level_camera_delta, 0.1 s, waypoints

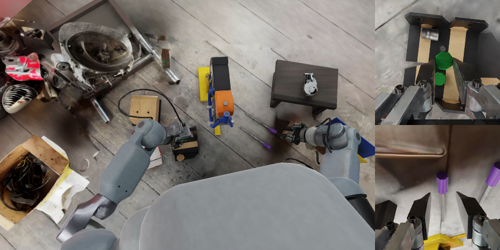R 424 1146 254, -40 87 28, -58 0 -82, 30. L -14 1136 220, 39 91 12, 29 0 -96, 20. Camera 1203, 0 97 24, 100 0 0

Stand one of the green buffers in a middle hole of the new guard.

R501500501500501500499 L456480493500500500480
